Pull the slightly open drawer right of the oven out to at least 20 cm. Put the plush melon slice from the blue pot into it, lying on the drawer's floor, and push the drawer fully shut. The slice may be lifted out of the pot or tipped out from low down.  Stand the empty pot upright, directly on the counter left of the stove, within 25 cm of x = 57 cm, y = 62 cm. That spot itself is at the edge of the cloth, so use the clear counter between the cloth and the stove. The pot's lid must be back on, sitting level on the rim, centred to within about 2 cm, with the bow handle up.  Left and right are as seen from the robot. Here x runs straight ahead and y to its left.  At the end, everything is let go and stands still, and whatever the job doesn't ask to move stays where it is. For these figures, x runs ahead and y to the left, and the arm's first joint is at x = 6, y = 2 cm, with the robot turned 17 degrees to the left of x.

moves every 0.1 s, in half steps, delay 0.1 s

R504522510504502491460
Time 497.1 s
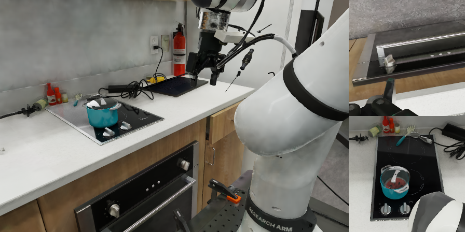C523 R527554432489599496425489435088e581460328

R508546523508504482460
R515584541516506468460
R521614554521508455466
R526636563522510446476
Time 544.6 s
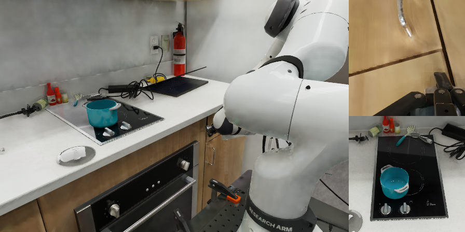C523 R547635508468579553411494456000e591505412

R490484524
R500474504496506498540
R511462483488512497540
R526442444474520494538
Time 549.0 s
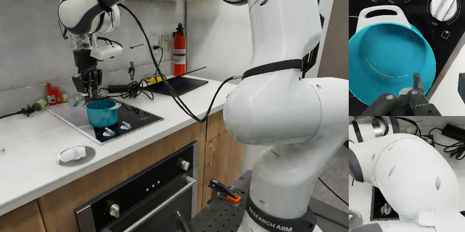C523 R431568447501600500473500404041e533474390

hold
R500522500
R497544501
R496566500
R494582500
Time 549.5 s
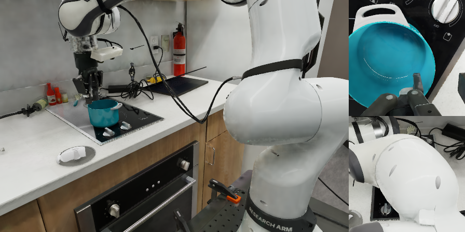C523 R431571447502600500473501404041e533475391

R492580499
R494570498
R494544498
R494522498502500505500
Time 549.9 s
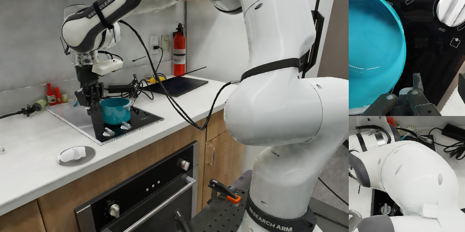C523 R431582447503600499473500404041e531479395

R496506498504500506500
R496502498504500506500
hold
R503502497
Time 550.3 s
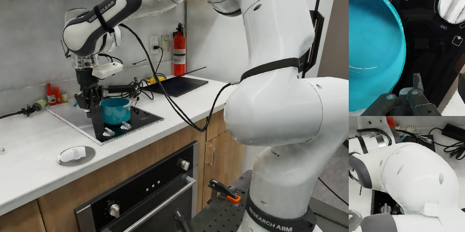C523 R430584448501600499473500404041e531479396

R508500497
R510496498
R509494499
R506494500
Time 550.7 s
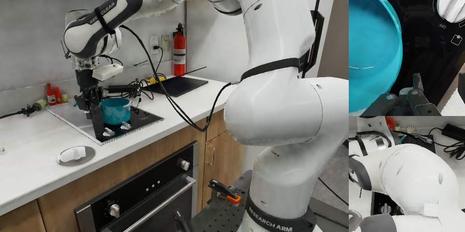C523 R430584447500600500473500404040e531479395

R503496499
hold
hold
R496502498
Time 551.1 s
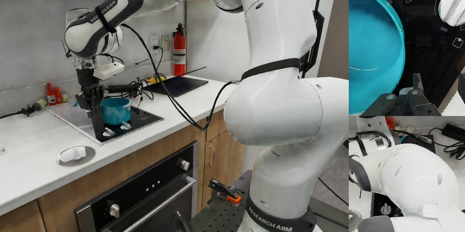C523 R431583447501600501473501404040e532478394

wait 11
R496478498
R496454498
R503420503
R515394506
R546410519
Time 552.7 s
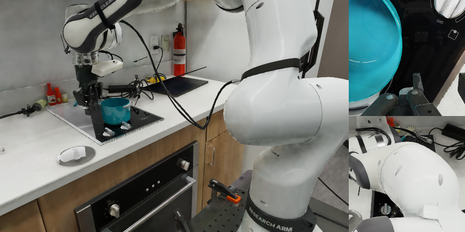C523 R429579447498600500472500404040e532477394

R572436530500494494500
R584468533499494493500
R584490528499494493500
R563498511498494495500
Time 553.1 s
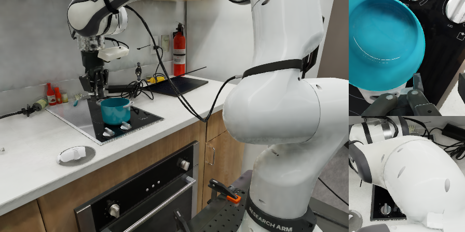C523 R435570453498600501471500404040e536474391

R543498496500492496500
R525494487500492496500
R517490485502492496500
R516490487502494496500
